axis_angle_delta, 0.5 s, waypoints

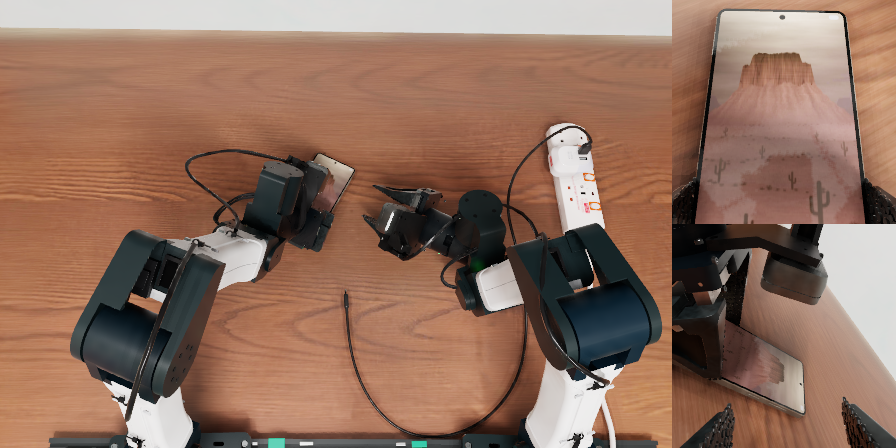R 374 -30 93, 53 82 -22, 73 -30 62, 53. L 398 79 19, 56 -31 -76, -47 -88 2, 78. Camera 25 30 904, 36 0 -93, 1 -100 0

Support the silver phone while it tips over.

right position: 1.3 1.6 -0.7; rotation: -0.34 -0.22 0.91 1.3; gripper: 5.2
left position: 1.0 0.3 7.4; rotation: 0.20 0.97 -0.11 19.4; gripper: 6.7
